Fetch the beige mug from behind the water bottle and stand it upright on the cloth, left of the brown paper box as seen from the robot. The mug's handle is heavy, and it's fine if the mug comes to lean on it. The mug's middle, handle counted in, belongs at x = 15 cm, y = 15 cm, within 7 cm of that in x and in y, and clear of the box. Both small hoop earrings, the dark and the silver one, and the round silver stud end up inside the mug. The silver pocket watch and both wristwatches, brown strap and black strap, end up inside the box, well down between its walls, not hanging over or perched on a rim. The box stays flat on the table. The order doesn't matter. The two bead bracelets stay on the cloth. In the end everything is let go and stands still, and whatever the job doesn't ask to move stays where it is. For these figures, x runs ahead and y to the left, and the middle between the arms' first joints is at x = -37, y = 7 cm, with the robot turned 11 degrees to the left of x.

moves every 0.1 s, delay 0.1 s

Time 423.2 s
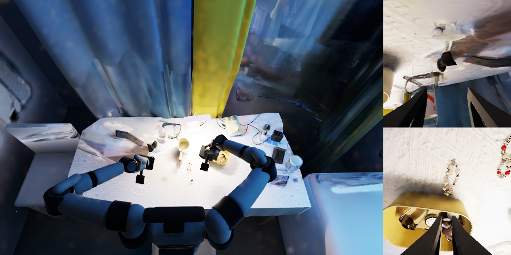C556 R524792385502600507405500532011e565689325 L438778376491584553402482512044e391686298

R468499522505502499490
R469501522505502499490
R470502522505503500490
R469501522505503500490
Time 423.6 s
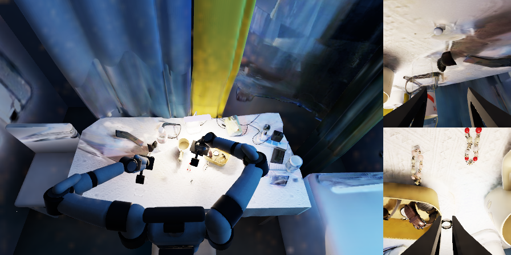C556 R512791393503599514406498535011e559692331 L438778376491584553402482512044e391686298

R469501522504503500490
R468501522504502499490
R468502522505502499490
R469507521505502500490
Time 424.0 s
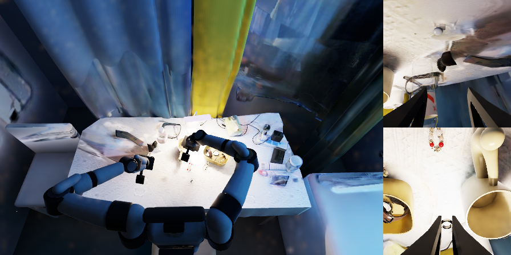C556 R500791402505598520408497539011e552696336 L438778376491584553402482512044e391686298

R472511523505502500490
R481518520504502499490
R487520515503501499490
R490519510
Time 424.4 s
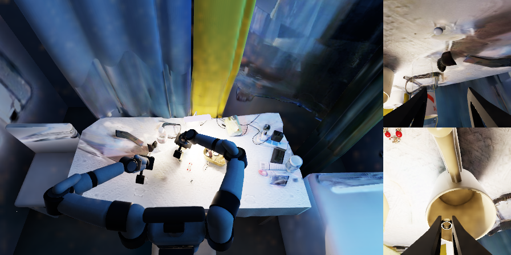C556 R492796409506597524409495541011e544702341 L438778376491584553402482512044e391686298

R493510508
R495508506
R497509506
R498511506
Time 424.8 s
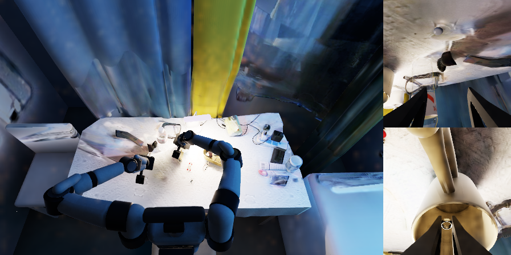C556 R490801412507597525409495542011e541706343 L438778376491584553402482512044e391686298

R497509504
R496506504
R496505504
R497505504
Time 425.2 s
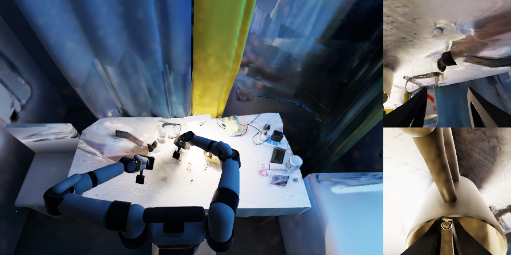C556 R491804412507597525409496542011e540709343 L438778376491584553402482512044e391686298

R497505504
R497505504
R497504504
R496501503
